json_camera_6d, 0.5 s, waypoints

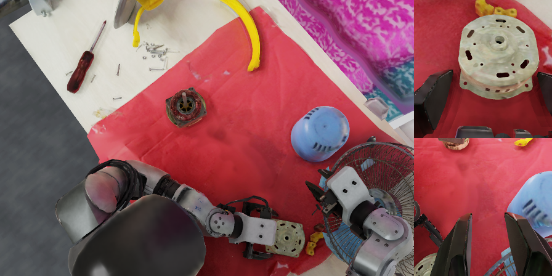R 207 78 775, -50 -46 73, 78 -61 15, 27. L 142 214 907, 79 29 54, -19 95 -23, 81. Camera 949, 0 -22 -98
{"right": {"position": [0.207, 0.078, 0.775], "rotation": [-0.379, -0.644, -0.664, 0.776, -0.613, 0.151], "gripper": 0.027}, "left": {"position": [0.142, 0.214, 0.907], "rotation": [0.579, -0.081, -0.811, -0.188, 0.955, -0.230], "gripper": 0.081}}

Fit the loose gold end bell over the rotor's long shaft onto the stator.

{"right": {"position": [0.207, 0.078, 0.775], "rotation": [-0.379, -0.644, -0.664, 0.776, -0.613, 0.151], "gripper": 0.028}, "left": {"position": [0.175, 0.223, 0.904], "rotation": [0.556, -0.069, -0.828, -0.198, 0.957, -0.212], "gripper": 0.082}}
